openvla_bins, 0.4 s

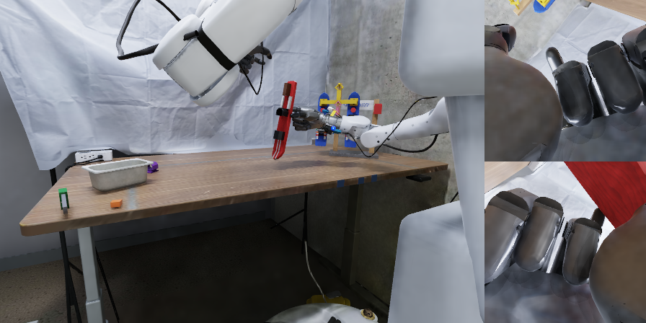R 169 -169 970, -80 37 -48, 57 21 -79, 50, tips -75 -136 221, -74 -198 222, -31 -144 124, -10 -148 122, 4 -150 111. L 80 -343 878, 88 25 40, -43 7 90, 33, tips -52 140 226, -51 184 228, -23 143 133, -3 147 129, 11 154 117. Camera 228, 0 -98 -20

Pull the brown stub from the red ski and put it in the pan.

132 136 128 101 139 130 10 128 128 128 128 128 128 128 128 128 128 128 128 128 128 128 151 151 145 128 128 128 90 128 128 128 128 128 128 128 128 128 128 128 128 128 128 128
